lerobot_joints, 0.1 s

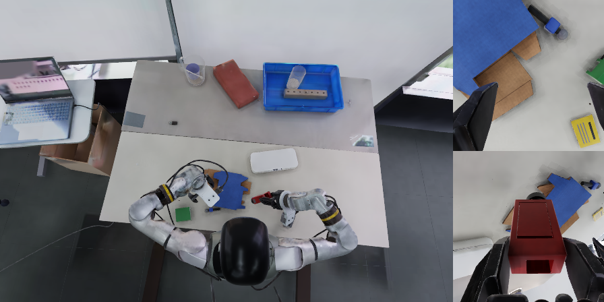R joints -25 -77 12 -28 -50 -70 24, 193 -105 118, 18 57 -80, -46 77 44, 40. L joints -71 77 -69 -26 -11 6 -79, 198 131 102, -16 -15 -98, -72 70 1, 73. Camera 43 50 1084, 32 0 -95, 3 -100 1
{"right_j1.pos": -25.1, "right_j2.pos": -77.2, "right_j3.pos": 12.2, "right_j4.pos": -28.3, "right_j5.pos": -50.1, "right_j6.pos": -70.5, "right_j7.pos": 23.9, "right_grip.pos": 49, "left_j1.pos": -70.8, "left_j2.pos": 76.7, "left_j3.pos": -69.1, "left_j4.pos": -26.4, "left_j5.pos": -10.7, "left_j6.pos": 6.3, "left_j7.pos": -78.8, "left_grip.pos": 90}

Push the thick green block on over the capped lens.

{"right_j1.pos": -23.1, "right_j2.pos": -73.4, "right_j3.pos": 10.7, "right_j4.pos": -25.2, "right_j5.pos": -51.3, "right_j6.pos": -68.7, "right_j7.pos": 19.9, "right_grip.pos": 0, "left_j1.pos": -68.3, "left_j2.pos": 81.7, "left_j3.pos": -70.2, "left_j4.pos": -22.9, "left_j5.pos": -10.3, "left_j6.pos": -11.1, "left_j7.pos": -79.0, "left_grip.pos": 90}
